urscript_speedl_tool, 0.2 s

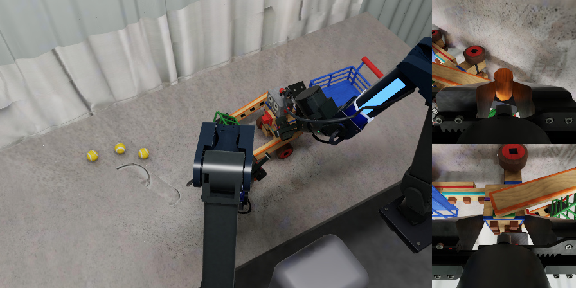R 199 901 737, -30 71 64, -91 0 -41, 63. L 89 953 604, 32 68 66, -70 64 -32, 22. Camera 1037, 0 81 59, 100 1 0

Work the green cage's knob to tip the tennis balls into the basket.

speedl(in_tool([-0.046, 0.008, 0.046, 0.22, 0.00, 0.21]), a=5) # right
rq_move(187) # right
speedl(in_tool([-0.105, 0.018, 0.035, 0.12, 0.20, 0.21]), a=5) # left
rq_move(255) # left
